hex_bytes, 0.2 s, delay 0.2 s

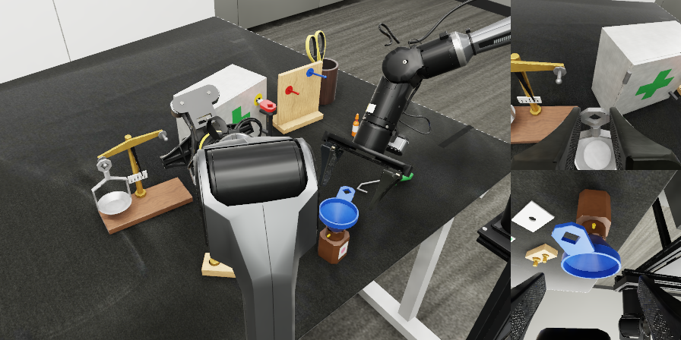R 162 541 597, -38 79 -48, 78 0 -62, 91. L -107 492 684, -33 46 83, 89 -15 43, 26. Camera 685, 0 64 77, 100 1 0

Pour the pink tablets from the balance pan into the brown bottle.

8008077FE7EE8007F62357EE7B485485181A844DCA
